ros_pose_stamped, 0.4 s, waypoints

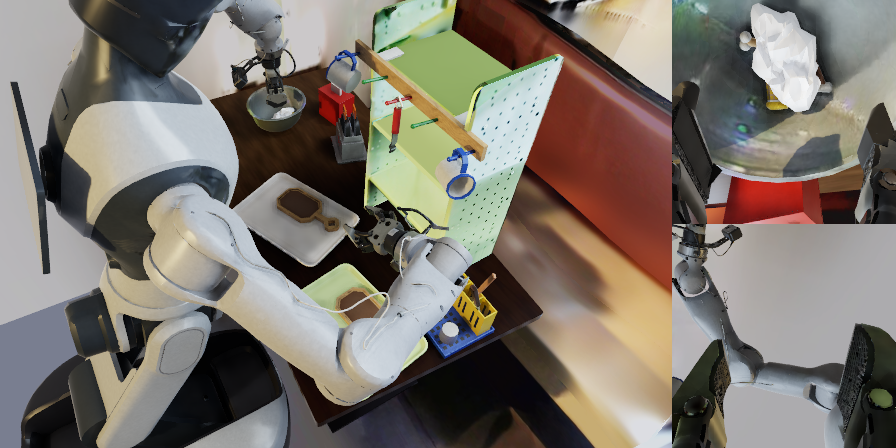R 362 -87 194, -22 94 -27, -91 -30 -30, 66. L 430 541 108, 0 0 -100, 24 97 0, 84. Camera -40 -735 1077, 31 57 -76, 88 -47 0
right_pose: {position: {x: 0.3623, y: -0.0867, z: 0.1937}, orientation: {x: -0.693, y: 0.391, z: 0.410, w: 0.446}}
right_gripper: {position: 0.0655}
left_pose: {position: {x: 0.4297, y: 0.5407, z: 0.1084}, orientation: {x: 0.120, y: 0.993, z: 0.001, w: 0.000}}
left_gripper: {position: 0.0839}

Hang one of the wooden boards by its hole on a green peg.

right_pose: {position: {x: 0.3575, y: -0.2382, z: 0.1255}, orientation: {x: -0.754, y: 0.483, z: 0.318, w: 0.311}}
right_gripper: {position: 0.0661}
left_pose: {position: {x: 0.4296, y: 0.5406, z: 0.1084}, orientation: {x: 0.120, y: 0.993, z: 0.002, w: 0.000}}
left_gripper: {position: 0.0852}
